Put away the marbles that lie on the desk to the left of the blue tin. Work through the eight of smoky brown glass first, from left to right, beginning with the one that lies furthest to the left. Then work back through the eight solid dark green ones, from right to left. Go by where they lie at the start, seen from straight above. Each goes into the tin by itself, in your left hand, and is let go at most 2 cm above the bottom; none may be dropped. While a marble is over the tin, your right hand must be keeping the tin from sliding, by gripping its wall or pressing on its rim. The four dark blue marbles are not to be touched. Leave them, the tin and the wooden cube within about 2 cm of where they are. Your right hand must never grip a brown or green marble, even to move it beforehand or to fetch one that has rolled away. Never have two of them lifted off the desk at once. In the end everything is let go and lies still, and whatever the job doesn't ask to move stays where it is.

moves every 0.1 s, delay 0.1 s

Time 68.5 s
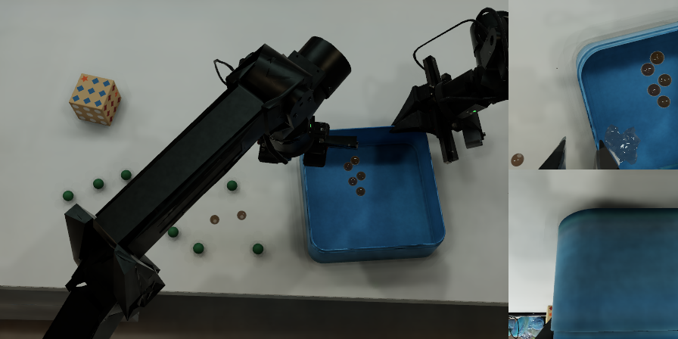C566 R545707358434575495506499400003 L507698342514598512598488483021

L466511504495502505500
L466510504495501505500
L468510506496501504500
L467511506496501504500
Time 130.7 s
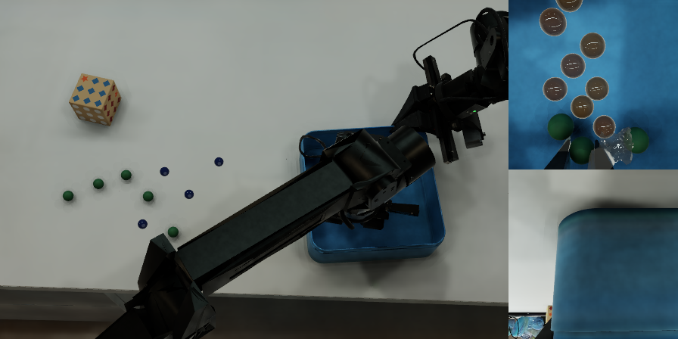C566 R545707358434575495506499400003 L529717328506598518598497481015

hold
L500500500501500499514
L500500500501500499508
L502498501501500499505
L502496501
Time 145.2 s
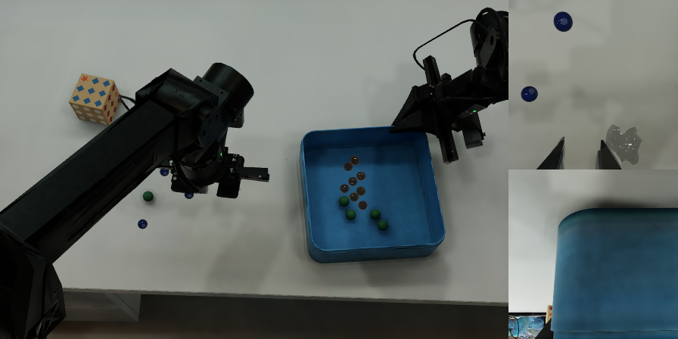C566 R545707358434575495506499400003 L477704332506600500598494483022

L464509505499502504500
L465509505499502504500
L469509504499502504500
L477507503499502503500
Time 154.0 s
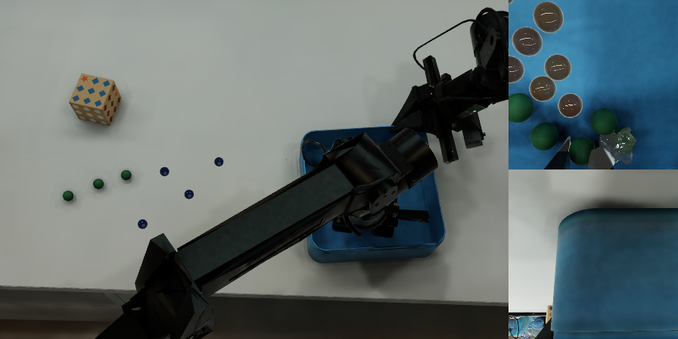C566 R545707358434575495506499400003 L534717323515598510597488481015

L501497501
L501496501
L500498500
hold
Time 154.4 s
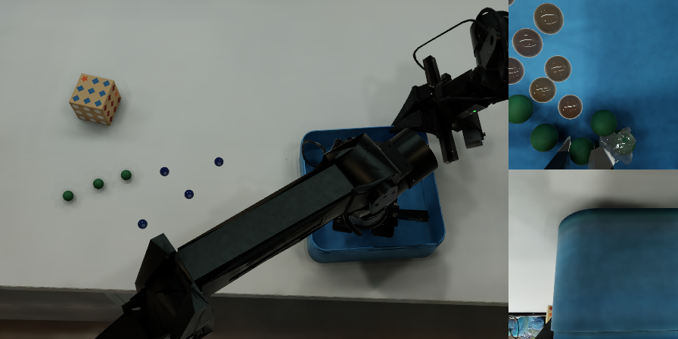C566 R545707358434575495506499400003 L534717323515598510597488481015

L501497500
L501498500
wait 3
L500499501500500500514
L500499500500500500508
L499501500500500500505
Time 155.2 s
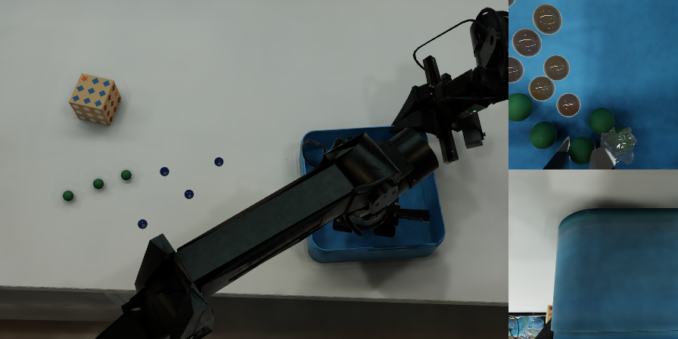C566 R545707358434575495506499400003 L534716323515598510597487481020

L498503499
hold
hold
hold
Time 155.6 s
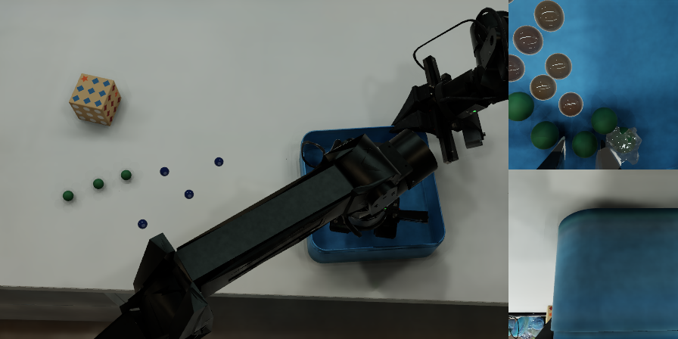C566 R545707358434575495506499400003 L534717323515598510597487481022

L495488502
L490477503
L479468505
L472465506499500501500
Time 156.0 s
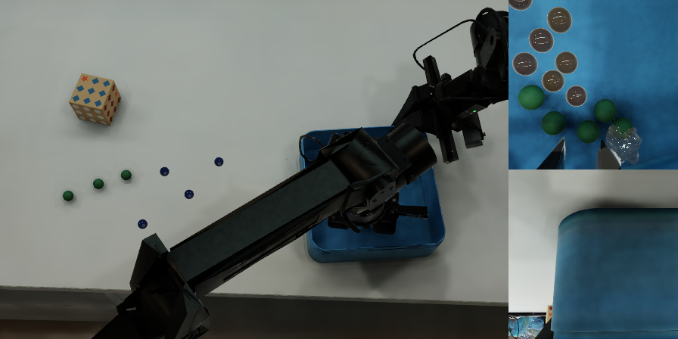C566 R545707358434575495506499400003 L532711324515598511597487481022

L468472506
L468481505497501503500
L469489505497501503500
L468494504497502502500
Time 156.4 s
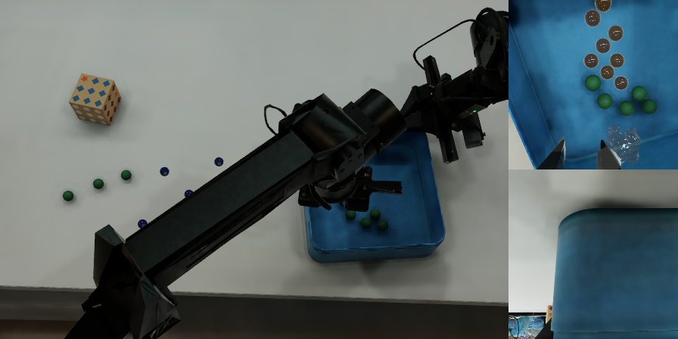C566 R545707358434575495506499400003 L521700327514598511598488483022

L466498505497502502500
L468501507
L468505507498501501500
L468507507498501501500
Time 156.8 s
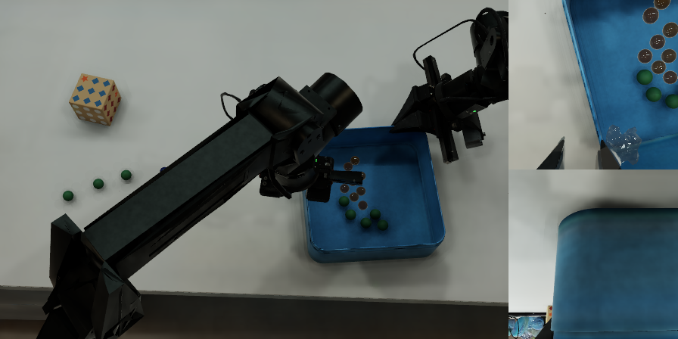C566 R545707358434575495506499400003 L507699330511599508598491483022

L468507507498501502500
L468507507498502502500
L468507507498502501500
L468507507498502501500
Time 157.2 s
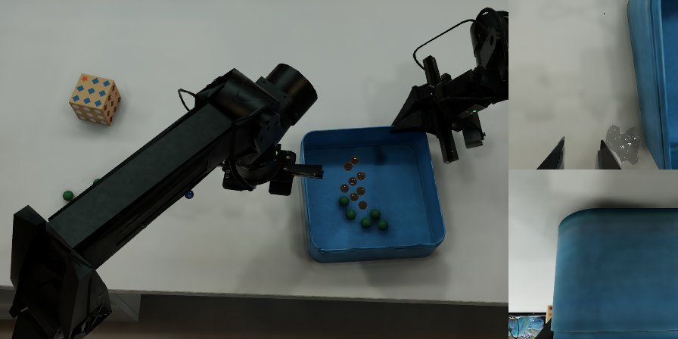C566 R545707358434575495506499400003 L495701332508600506598493483022

L468507507498501501500
L468507507497501502500
L468507506497502502500
L467507505497502502500
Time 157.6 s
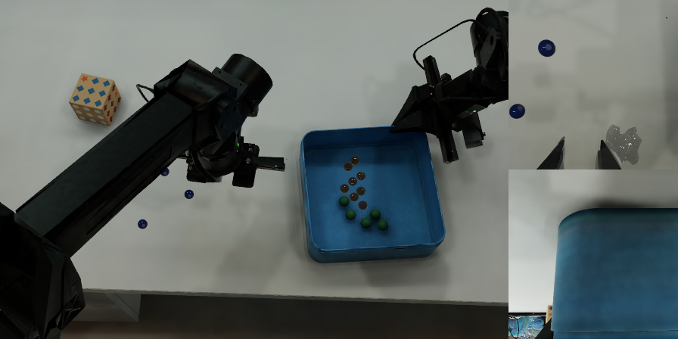C566 R545707358434575495506499400003 L482703336505600504599495484022

L467507505497502502500
L467507506
L467507506498502502500
L467507507
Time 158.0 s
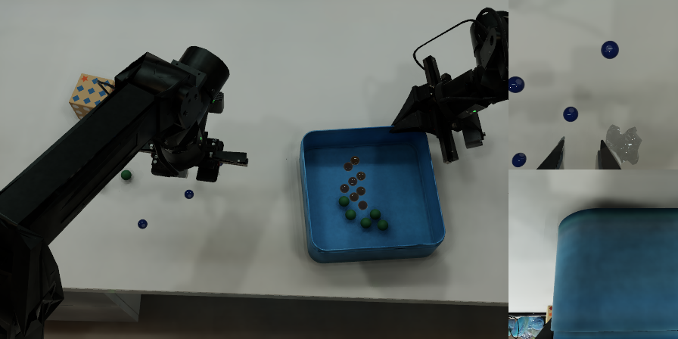C566 R545707358434575495506499400003 L469705338503600502599497483022

L467507507498501502500
L466508506498501502500
L467508506498501502500
L471508505
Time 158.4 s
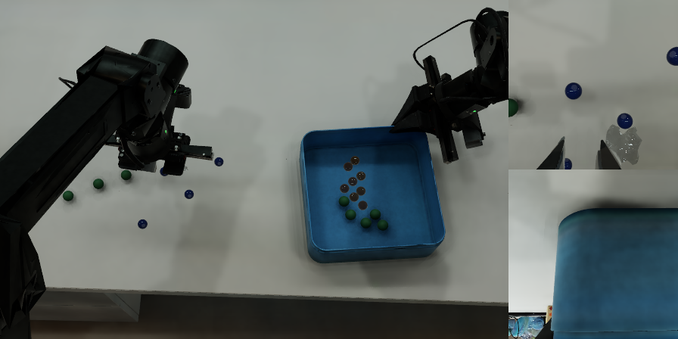C566 R545707358434575495506499400003 L457707341501600500599499483022

L479507503
L483507502
L486507502
L488507501499502500500
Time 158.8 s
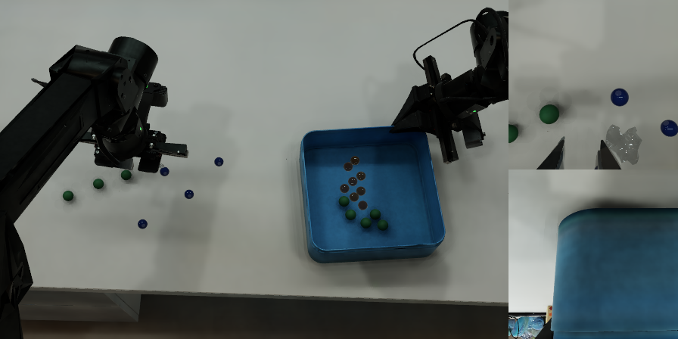C566 R545707358434575495506499400003 L449709343500600500599500483022

L490507500
L491506500
L492505500
L492505500
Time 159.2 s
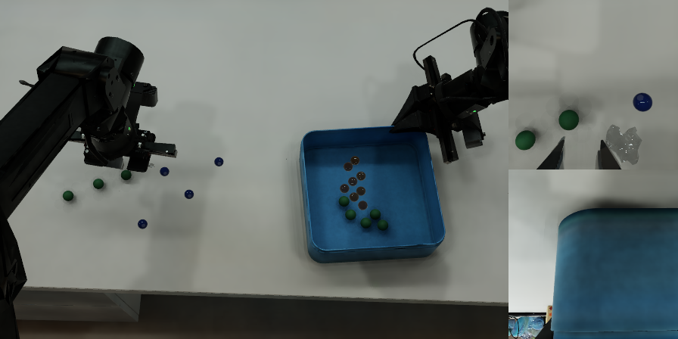C566 R545707358434575495506499400003 L445710344500600500598500482022

L492506500
L494506499
L497505499
L499504498
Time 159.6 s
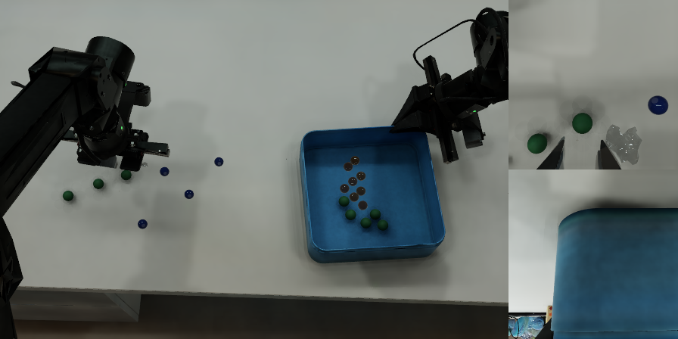C566 R545707358434575495506499400003 L442711345500600500598500482022

L500504498
L500504498
L500504498
L500504498
L500503498
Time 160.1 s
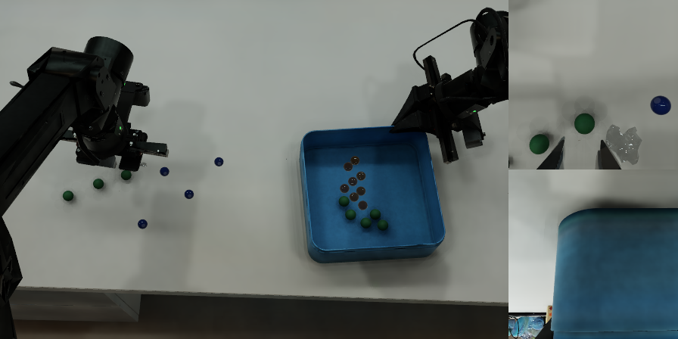C566 R545707358434575495506499400003 L442711345500600500598500482022

L500502499
hold
hold
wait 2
L500505500499500500510
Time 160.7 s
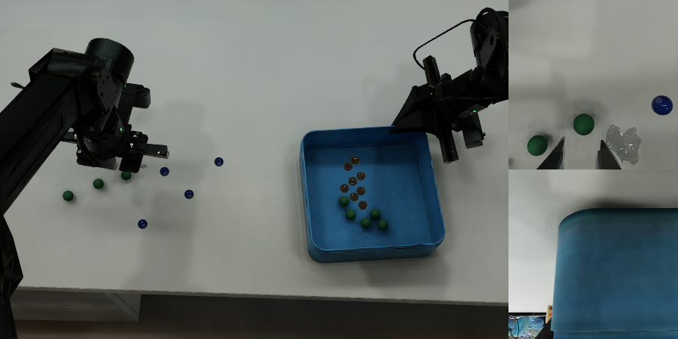C566 R545707358434575495506499400003 L442712344500600499598500482022

L500510500499500501510
L500511500500500500506
L500509500
L500508501
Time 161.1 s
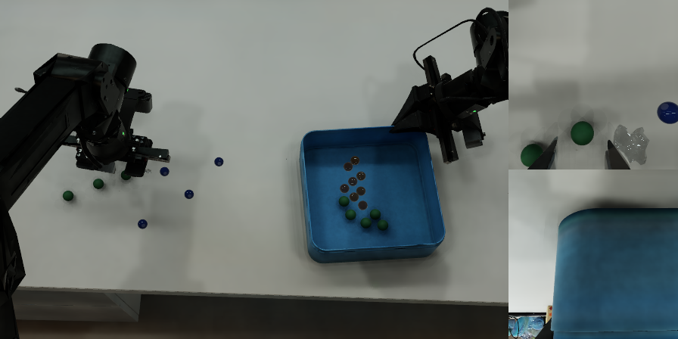C566 R545707358434575495506499400003 L442715344500600498598500482031

L500507501
L500508501
L500507501
L500504501
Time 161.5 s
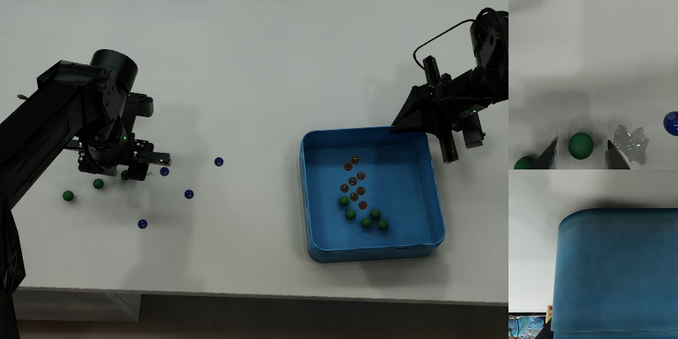C566 R545707358434575495506499400003 L442718344500600498598500482031

hold
hold
hold
hold
L500500500500500500469
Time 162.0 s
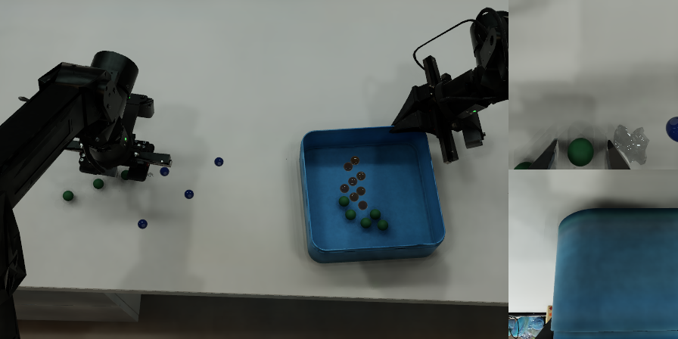C566 R545707358434575495506499400003 L442719344500600499598500482031

L500500500500500500469
L500500500500500500482
L500500500500500500486
L500500500500500500486
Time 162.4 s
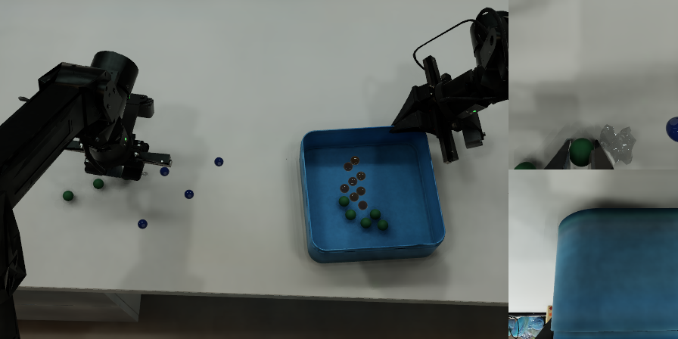C566 R545707358434575495506499400003 L442719344500600499598500482015

L500500500500500500486
L503487499
L506474498
L515463496
L525457493
L530463490501499500490
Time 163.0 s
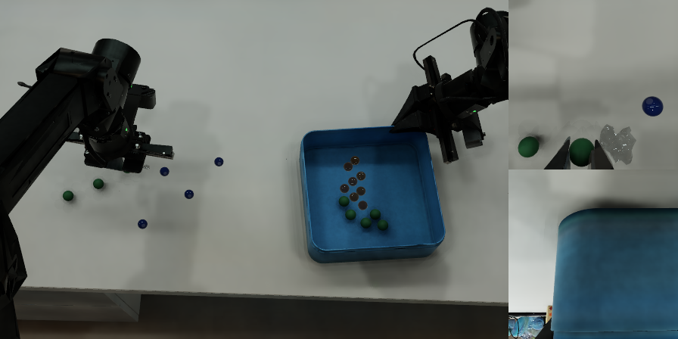C566 R545707358434575495506499400003 L445710344500600499598500481015

L529470489
L529477490501498500490
L530482491
L532488490501499500490
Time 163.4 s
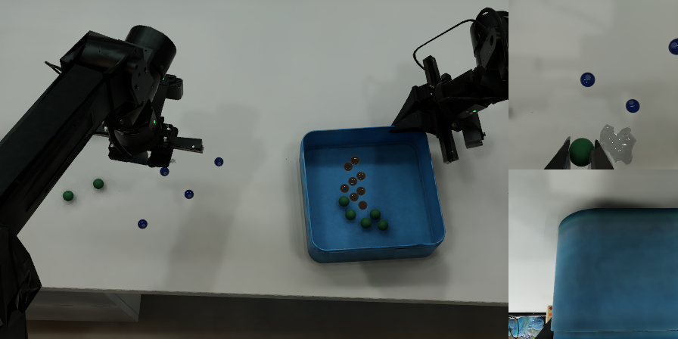C566 R545707358434575495506499400003 L457700341501600500598499481015

L533493490502499500490
L533498490
L534499492502498500490
L533499493502498500490
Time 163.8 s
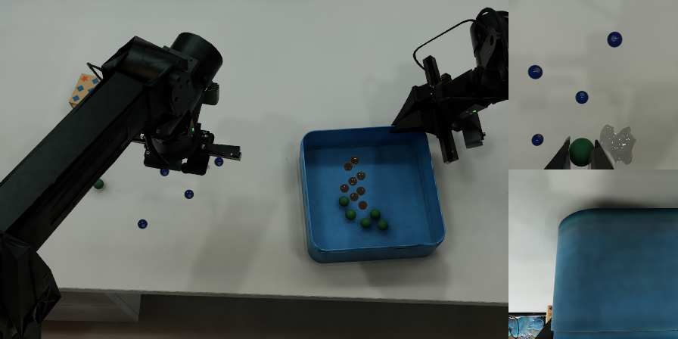C566 R545707358434575495506499400003 L470698337502600502598499480015

L533498493502498500490
L533498492502498500490
L533499491502498501490
L533499492502498501490
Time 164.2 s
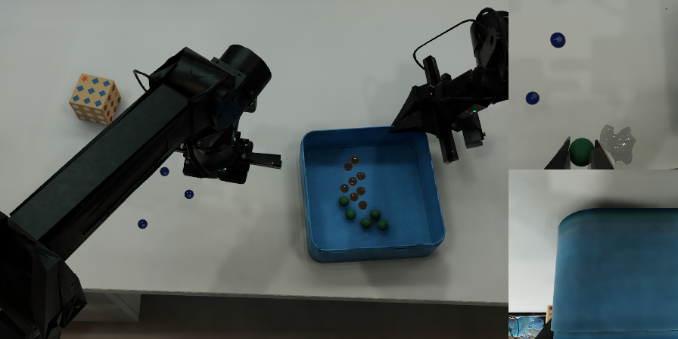C566 R545707358434575495506499400003 L483698334503600504598498480015

L533499492502498501490
L533498492502498500490
L533498491
L533498491502499501490
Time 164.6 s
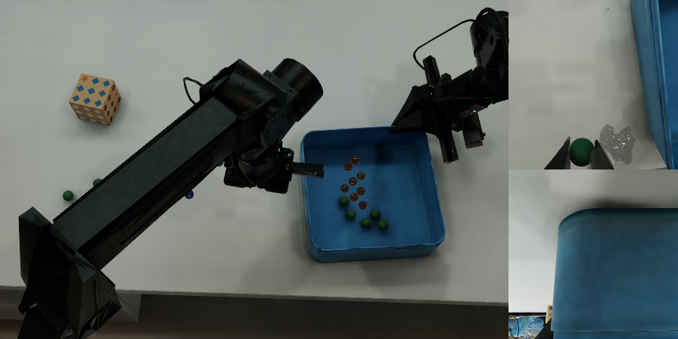C566 R545707358434575495506499400003 L497698331504600506598497481015

L532499491502499501490
L532500491503498501490
L531502491503498500490
L529508492
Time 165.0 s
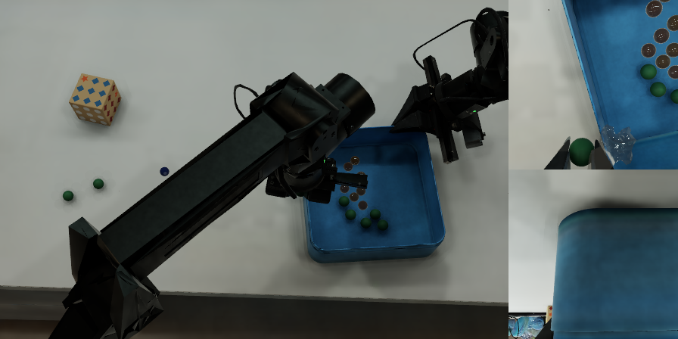C566 R545707358434575495506499400003 L511698328505600508598497480015

L528514493
L521521494
L514524494
L510517498
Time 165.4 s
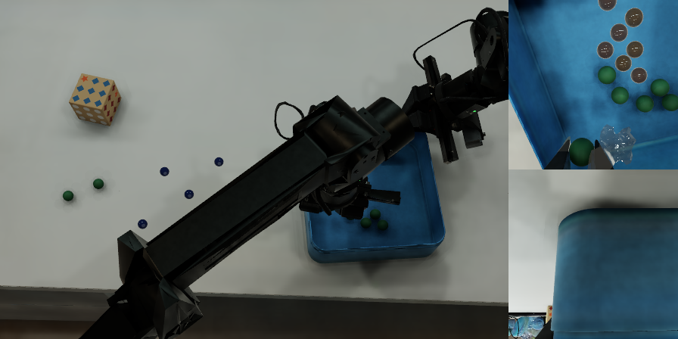C566 R545707358434575495506499400003 L520705325504600508598498481015

L508514501503499500490
L506513501
L506510501
L506504502
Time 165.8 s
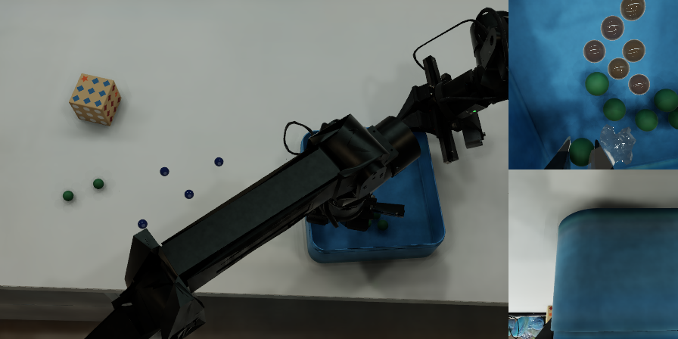C566 R545707358434575495506499400003 L523713324503600508598499481015

L505502502
L504501502
L504503501
L503505501
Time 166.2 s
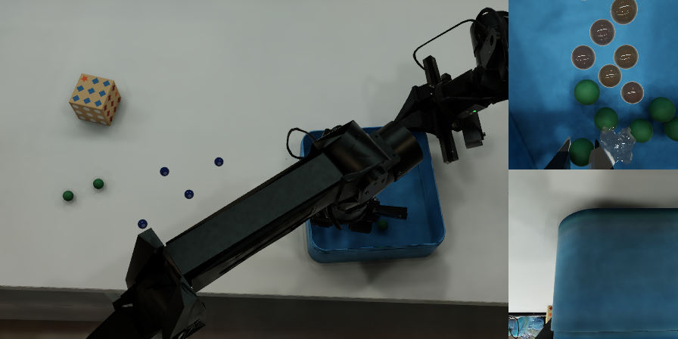C566 R545707358434575495506499400003 L524715324504600509598498481015

L503504501501499500490
L502503501
L501500500
hold
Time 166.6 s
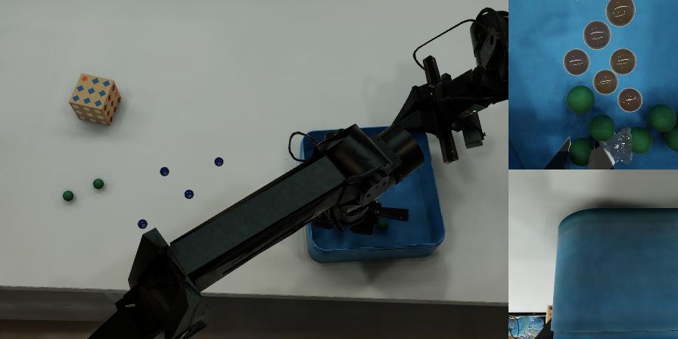C566 R545707358434575495506499400003 L525717324504600509598498481015

L500498500
L501497500
L501497500
L500497500
hold
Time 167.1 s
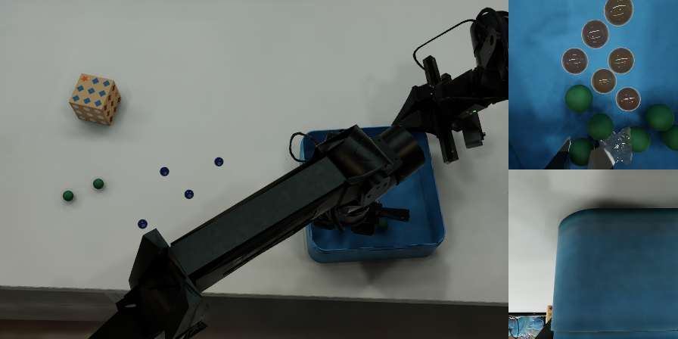C566 R545707358434575495506499400003 L525717324504600509598498481015

hold
L500498501
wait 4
L500499500500500500514
L500499500500500500508
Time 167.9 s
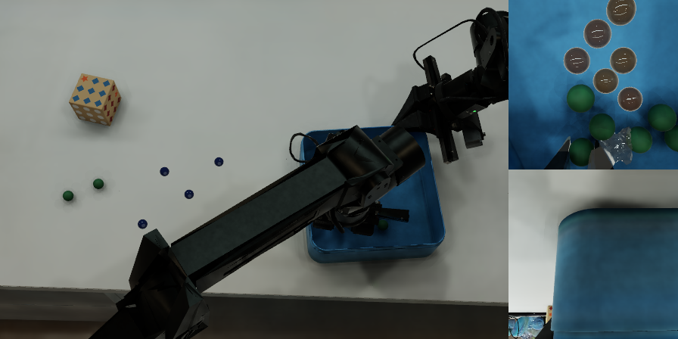C566 R545707358434575495506499400003 L525717324503599509598499482016

L500500500500500500505
hold
hold
hold
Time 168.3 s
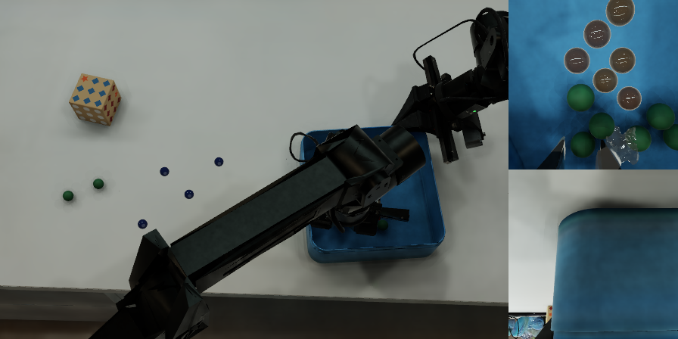C566 R545707358434575495506499400003 L525716324503599510598498482022

hold
L496488501
L492475502
L484462503
L476458504
L470462504
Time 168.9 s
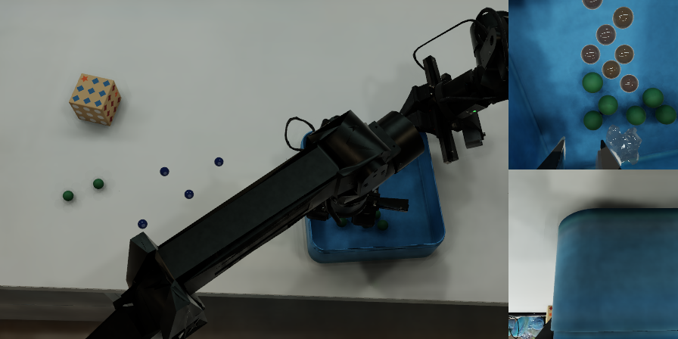C566 R545707358434575495506499400003 L522706325504599510598498482022

L469466504
L467477505498501501500
L466487505497501501500
L466498505497501501500
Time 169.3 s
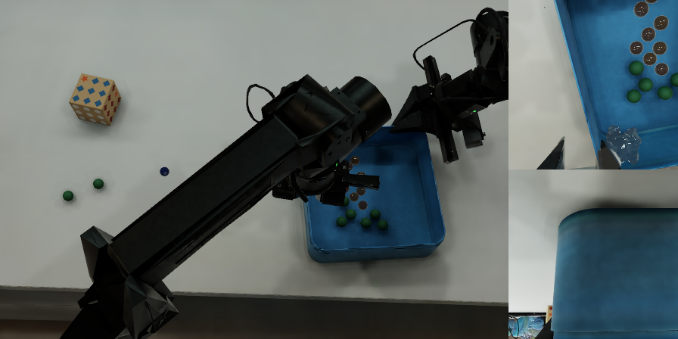C566 R545707358434575495506499400003 L510694327502600509599499483022

L467503507498501500500
L468507507
L469508507498502499500
L469508508498502498500
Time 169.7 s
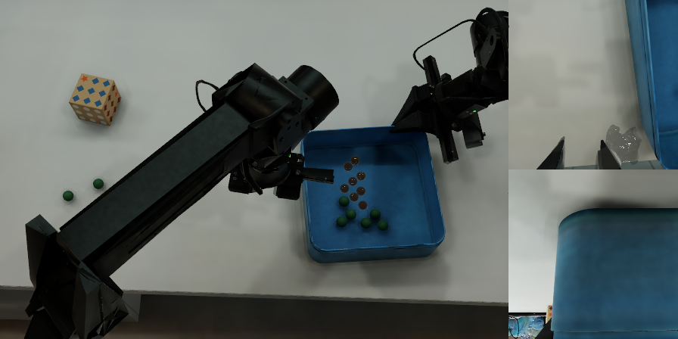C566 R545707358434575495506499400003 L496695329500600506599501484022

L468509508
L468509507499502499500
L469508507
L469508507498502499500
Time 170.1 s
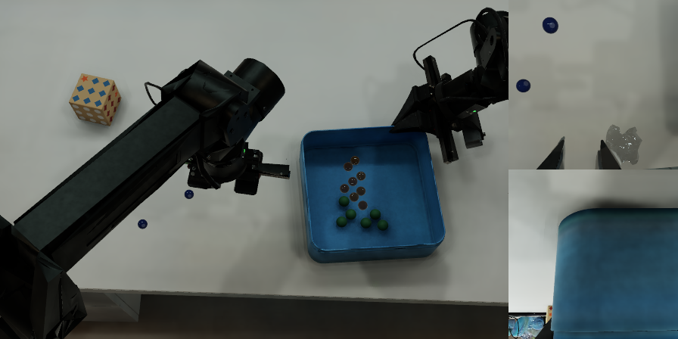C566 R545707358434575495506499400003 L482698331500600505599501483022

L468508507
L467509507498502499500
L467509507
L468509507498502499500
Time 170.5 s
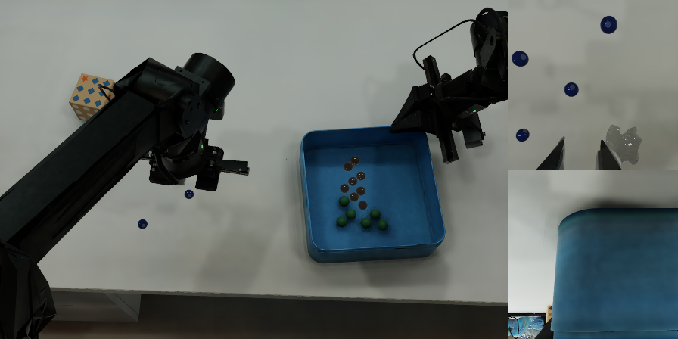C566 R545707358434575495506499400003 L469701334500600502599501483022

L469509506
L468509506498501499500
L467509507
L468509507499502499500
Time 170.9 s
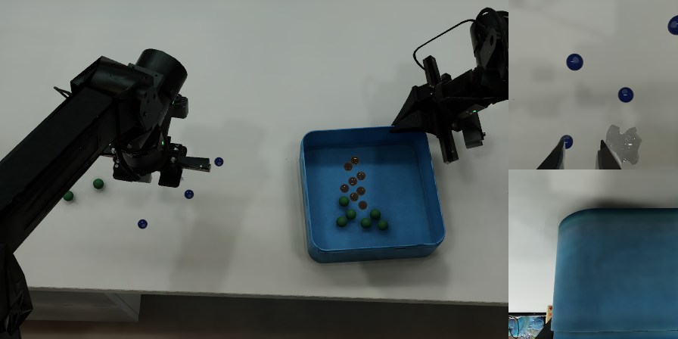C566 R545707358434575495506499400003 L456704336499600500599501483022

L468509507
L469509506499502499500
L473509505
L481507504
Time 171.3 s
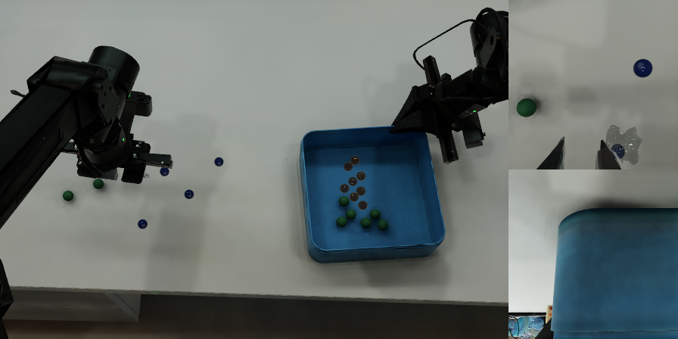C566 R545707358434575495506499400003 L443707338499600500599501484022

L485507503
L488507503499502499500
L489507502
L491506502
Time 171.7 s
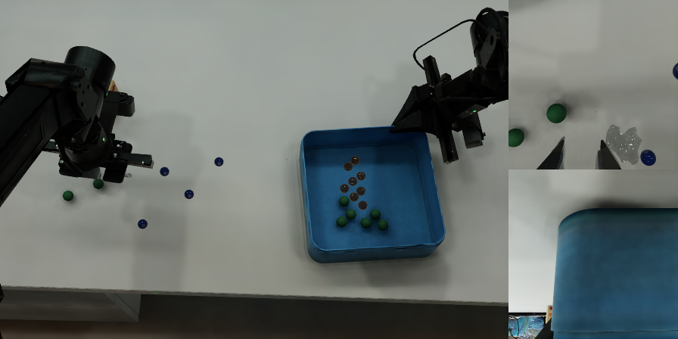C566 R545707358434575495506499400003 L437709339499600500598501483022

L493507502
L494508501
L494508501
L494507501
